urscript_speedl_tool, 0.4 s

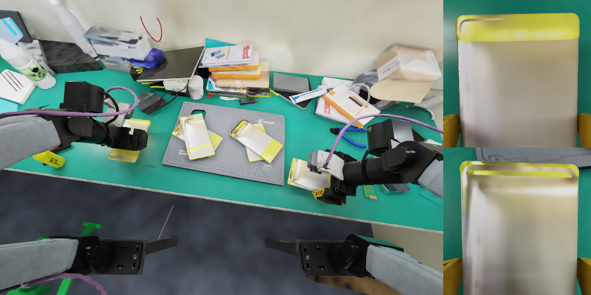R 282 496 143, -38 91 17, 30 -5 95, 84. L -292 493 270, 6 92 39, 99 0 -15, 84. Camera 552, 0 90 43, 100 0 0

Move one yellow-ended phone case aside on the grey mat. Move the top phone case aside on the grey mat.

speedl(in_tool([-0.030, -0.030, 0.051, 0.16, -0.01, 0.07]), a=5) # right
rq_move(58) # right
speedl(in_tool([-0.006, -0.011, 0.000, 0.02, 0.00, -0.01]), a=5) # left
rq_move(59) # left
